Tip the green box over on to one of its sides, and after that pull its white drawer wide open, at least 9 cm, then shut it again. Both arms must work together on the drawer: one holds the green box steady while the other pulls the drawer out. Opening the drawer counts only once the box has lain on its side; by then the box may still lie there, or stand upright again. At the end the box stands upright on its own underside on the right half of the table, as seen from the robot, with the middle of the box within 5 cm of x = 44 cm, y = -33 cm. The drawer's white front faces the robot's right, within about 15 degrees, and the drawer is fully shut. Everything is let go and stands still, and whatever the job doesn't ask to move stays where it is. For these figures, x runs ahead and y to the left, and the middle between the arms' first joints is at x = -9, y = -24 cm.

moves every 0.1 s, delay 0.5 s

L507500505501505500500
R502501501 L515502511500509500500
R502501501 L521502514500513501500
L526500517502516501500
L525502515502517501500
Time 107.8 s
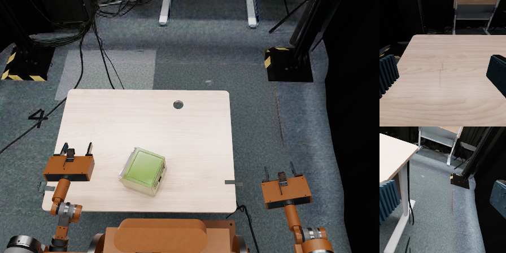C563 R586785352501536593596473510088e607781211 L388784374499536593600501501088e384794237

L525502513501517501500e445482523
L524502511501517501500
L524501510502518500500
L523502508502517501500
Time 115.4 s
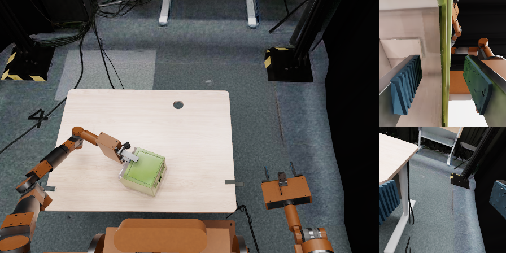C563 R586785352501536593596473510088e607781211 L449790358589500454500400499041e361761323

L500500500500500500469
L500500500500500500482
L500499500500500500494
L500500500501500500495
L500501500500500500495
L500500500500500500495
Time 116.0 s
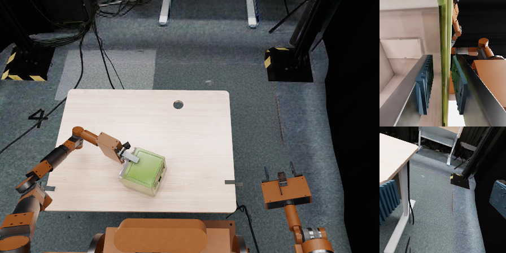C563 R586785352501536593596473510088e607781211 L449789358589500454499400499011e361761323

L504491501502499500495
L508482502503498499495
L519478504507495498495
L530476508510491497495
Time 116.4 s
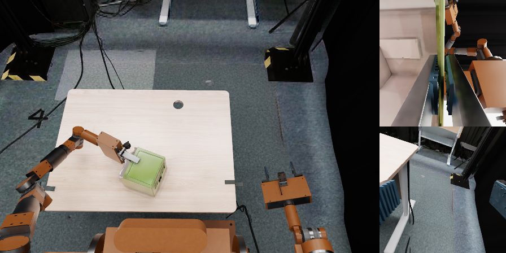C563 R586785352501536593596473510088e607781211 L449789358589500454500400500005e360761323

L533475508511491497495
L533476507511491497495
L533475508512490497495e493499496
L533475508512490498495e494497499
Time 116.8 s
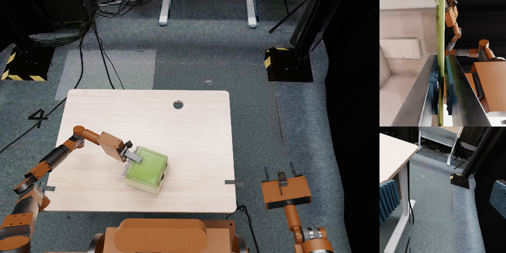C563 R586785352501536593596473510088e607781211 L451787358589502455500400496005e359761322

L517486503506496500495
L502496499
hold
hold
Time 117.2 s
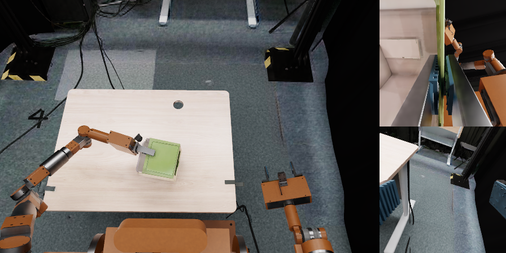C563 R586785352501536593596473510088e607781211 L468776363596504472497403476005e356764317

hold
hold
hold
L504503502504495499495
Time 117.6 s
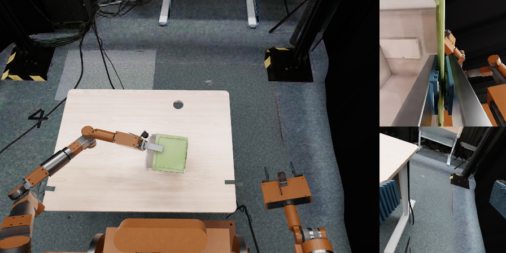C563 R586785352501536593596473510088e607781211 L474772364597506478499405468005e355763317

L509506503509491498495
L510509501511490499495
L511511502512490501495
L511511502513490501495
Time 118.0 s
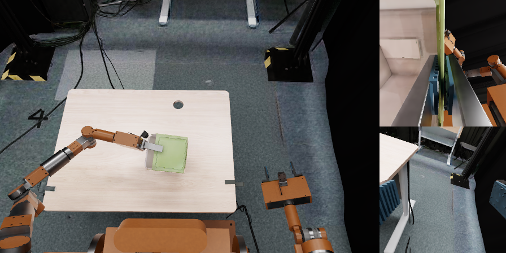C563 R586785352501536593596473510088e607781211 L474771364597506478499405469005e354763317

L511510503513489501495
L512511502512489502495
L512511501513490502495
L512511501513490503495
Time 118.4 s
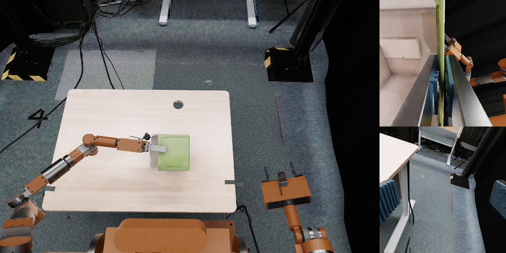C563 R586785352501536593596473510088e607781211 L477774365599507492502410456005e354768311

L512510502512489504495e504509487
L512509502512490504495
L512507501512490504495
L512507502512490505495
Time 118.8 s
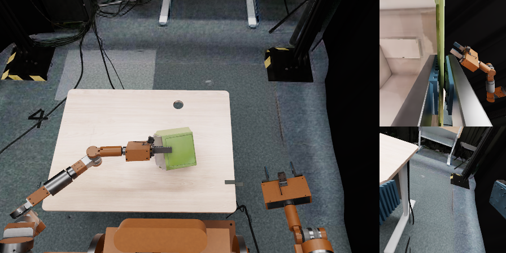C563 R586785352501536593596473510088e607781211 L482778367599509508512420441005e354774304

L512507501512490506495
L512507502512490506495
L513508501511490507496
L513509502511490508495e503488525
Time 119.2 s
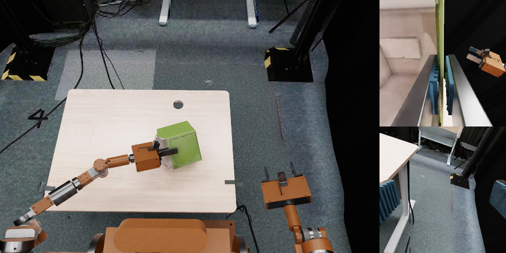C563 R586785352501536593596473510088e607781211 L487783369595511529529436429005e357779297

L512508502512491509495e521514494
L512510502510490508495
L513512500509490508495
L513512501510490509495e535523477
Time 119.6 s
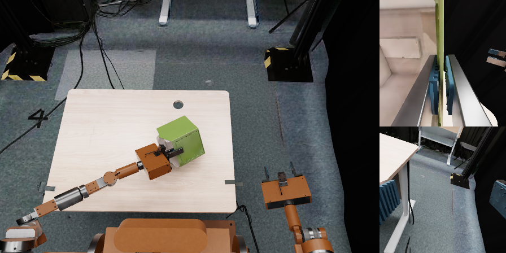C563 R586785352501536593596473510088e607781211 L493786371587512547546452426005e359780298

L514513501509490509495
L513512501508490509495
L511511501507492508495e535518472
L509509500505494506495e532517467
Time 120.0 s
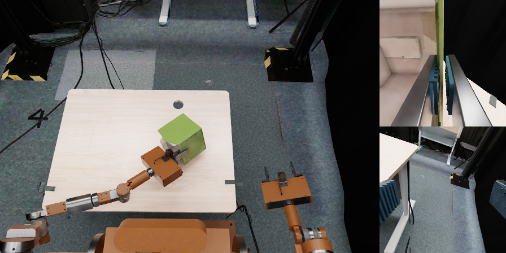C563 R586785352501536593596473510088e607781211 L497791373577514562563472428005e366781300

L506508501502496503495
L507506500
L505503501501499501495e517507479
L504503501e520509473
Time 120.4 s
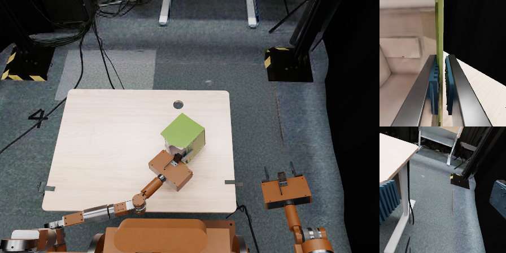C563 R586785352501536593596473510088e607781211 L502796375564514576577492436005e380789292

L502504501500499501495
L504504500
L504503501501499500496e517504481
L503503501e520505476
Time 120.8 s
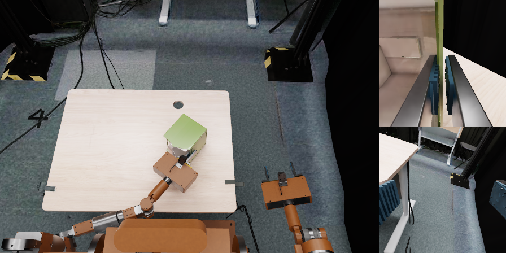C563 R586785352501536593596473510088e607781211 L504799375560514579580497440005e389793284

L501503500
hold
hold
hold
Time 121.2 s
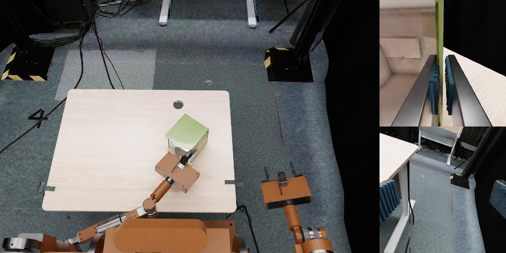C563 R586785352501536593596473510088e607781211 L506800376559513580581499441005e394795277

L500500500499500500532
L500500500499500500532
L500501499501500501524
L500500500500500500511
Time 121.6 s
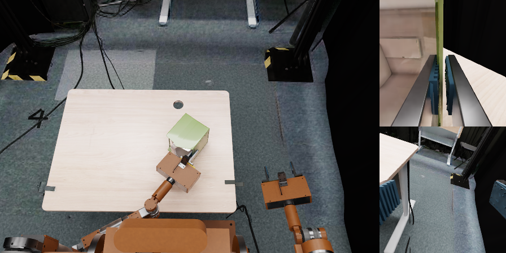C563 R586785352501536593596473510088e607781211 L507800376558513580581501441005e398796272

hold
hold
hold
L496496495
L493492490
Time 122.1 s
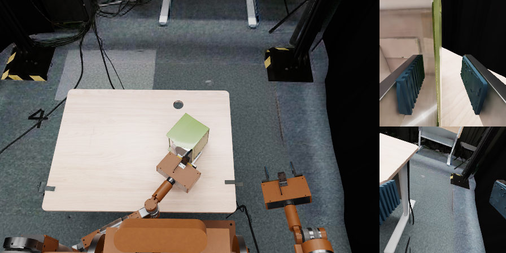C563 R586785352501536593596473510088e607781211 L507800376558513580581500441036e398796272

L489488485e494503480
L486486480e493503474
L484484476
L483483474
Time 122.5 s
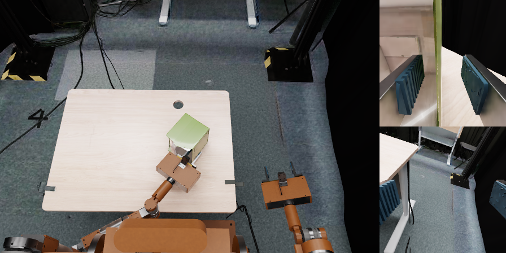C563 R586785352501536593596473510088e607781211 L507799375558513580581499441036e398796272

L485476485497506503500e473497510
L488471496494511506500e465491543
L488465508495511506500
L487464517496511506500
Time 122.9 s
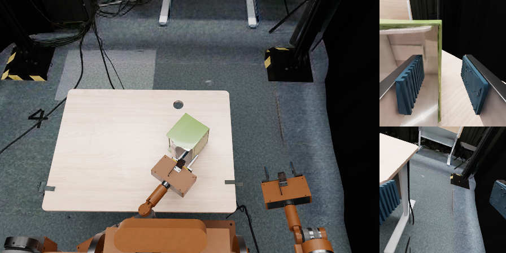C563 R586785352501536593596473510088e607781211 L502793368558513580581499441036e394797267

L486464522496511506500
L486466526496510506500e479467558
L486466527497510506500e484466549
L487466525496510505500
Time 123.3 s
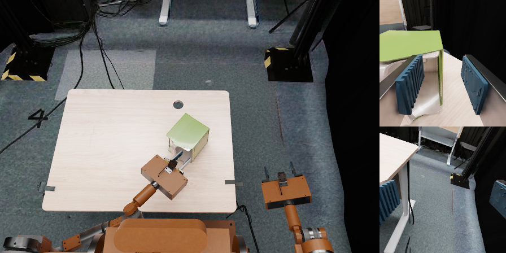C563 R586785352501536593596473510088e607781211 L495783363565522573575499433036e382794275

L488469523497508506500
L489472519497507505500e488463534
L493484511499504502500e498486513
L498494504
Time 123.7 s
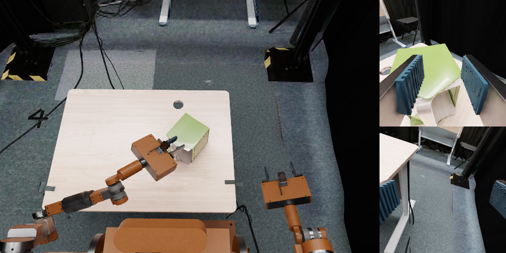C563 R586785352501536593596473510088e607781211 L490770372574534559562500422036e368779305

hold
hold
hold
R491506502500500502500e493503501
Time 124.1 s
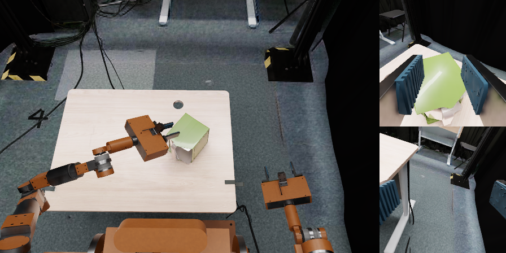C563 R586785352501536593596473510088e607781211 L485758380577542548553500415036e361763322

R467523508500498506500e474510503
R431540514500495510500e451517507
R391545515501492514500e434519512
R358533512503488515500e425516516
R336512505506484514500e422510518
R339490497508483513500e429504519
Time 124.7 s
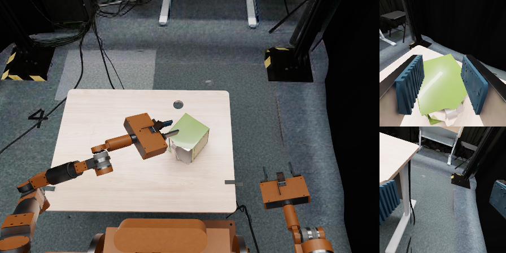C563 R583787353499536593596475510088e603783211 L485757381577542548552500415036e361762322

R366477490508486510500e443499516
R417480490506491506500e466498510
R468490496502496503500e487499504
R496499500
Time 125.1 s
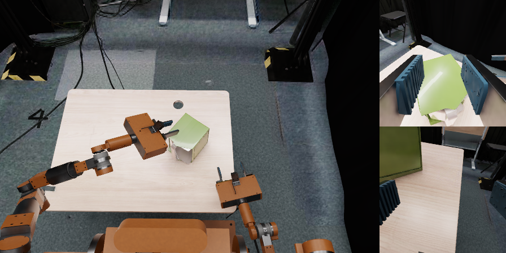C563 R532803359479530593597492524088e577789216 L485757381577542548552500415036e361762322

hold
hold
hold
hold
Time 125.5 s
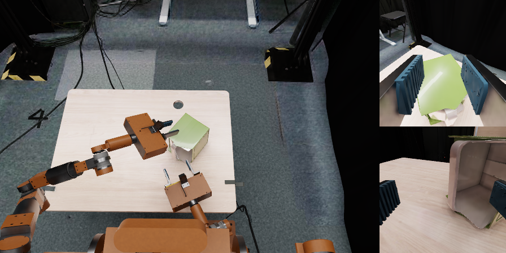C563 R485795356460517590591501541088e557789222 L485757381577542548552500415036e361762322

R500501506500500500460
R500502512500500500460
R500501514500501500467
R500501514500501500480
R498502513500500500492
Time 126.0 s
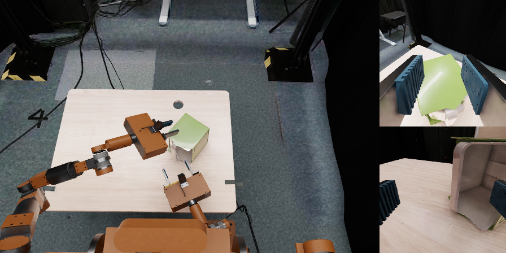C563 R485795356459517590591501541088e556790223 L485757381577542548552500415036e361762322

R497502513
R497502512
R498501512
R498501511
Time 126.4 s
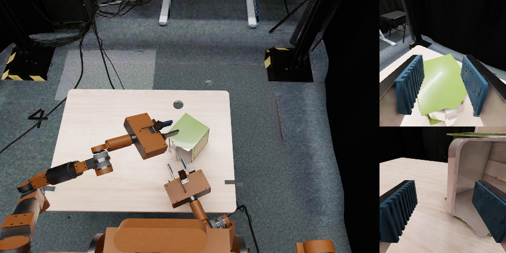C563 R485796361460517590591500540051e556791227 L485757381577542548552500415036e361762322

R497501509
R498501508
R499501507
R498501507
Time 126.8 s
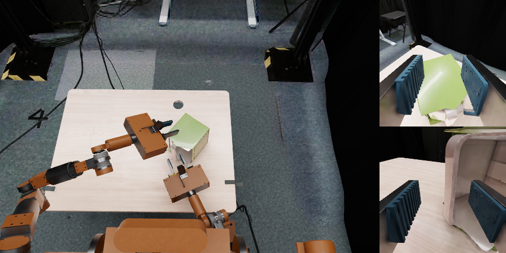C563 R484797366460517590591500541046e555792232 L485757381577542548552500415036e361762322

R498500505
R499500504
R499501504
R498501504
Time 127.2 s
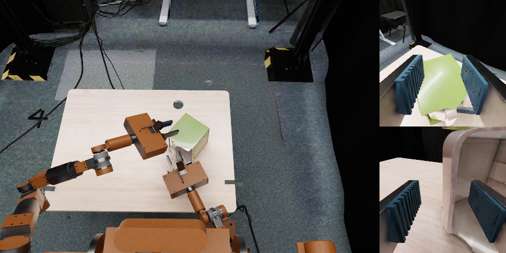C563 R483797370460517590591500541046e554793236 L485757381577542548552500415036e361762322

R498501504
R498500504
R499500504
R499501504
